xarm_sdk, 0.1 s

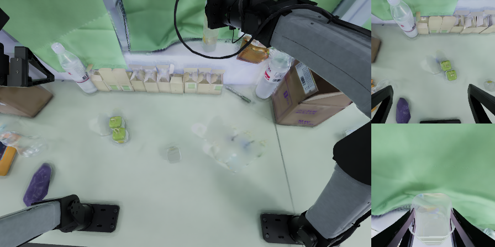R 559 -54 283, 86 33 -38, 35 -94 -1, 45. L 270 350 303, 47 -2 -88, -1 -100 2, 98. Camera 51 1 548, 45 4 -89, 5 -100 -2
right.set_servo_cartesian([558.6, -53.6, 282.9, -178.7, -67.4, 19.2])
right.set_gripper_position(387)
left.set_servo_cartesian([270.0, 350.2, 303.1, 178.8, -28.3, 0.0])
left.set_gripper_position(848)

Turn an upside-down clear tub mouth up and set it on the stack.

right.set_servo_cartesian([557.9, -53.2, 279.5, -179.1, -66.8, 20.0])
right.set_gripper_position(332)
left.set_servo_cartesian([270.0, 350.0, 303.4, 178.8, -28.4, -0.1])
left.set_gripper_position(850)
